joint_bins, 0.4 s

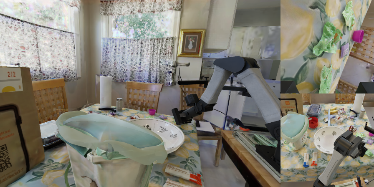R joints -55 130 58 33 -1 -90, 264 -443 50, 47 -62 -63, 36 -52 78, 35. Camera 423 456 405, 14 -97 -22, -99 -16 5

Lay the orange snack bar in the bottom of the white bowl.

129 104 120 114 130 129 122
